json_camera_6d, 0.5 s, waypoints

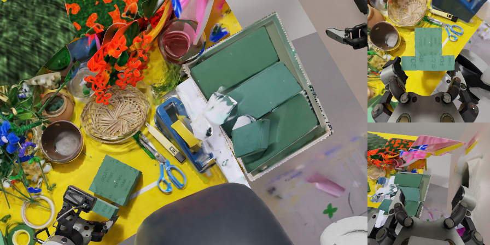R 355 -234 961, -48 -56 67, 81 -58 9, 121. L -221 210 1116, 29 -46 84, 91 41 -8, 109. Camera 1281, 0 -19 -98
{"right": {"position": [0.355, -0.234, 0.961], "rotation": [-0.346, -0.586, -0.733, 0.807, -0.584, 0.086], "gripper": 0.121}, "left": {"position": [-0.221, 0.210, 1.116], "rotation": [0.311, -0.788, -0.532, 0.906, 0.414, -0.085], "gripper": 0.109}}

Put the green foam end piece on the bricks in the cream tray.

{"right": {"position": [0.355, -0.234, 0.961], "rotation": [-0.345, -0.587, -0.732, 0.808, -0.583, 0.087], "gripper": 0.121}, "left": {"position": [-0.105, 0.072, 1.066], "rotation": [0.373, -0.757, -0.536, 0.860, 0.500, -0.107], "gripper": 0.069}}
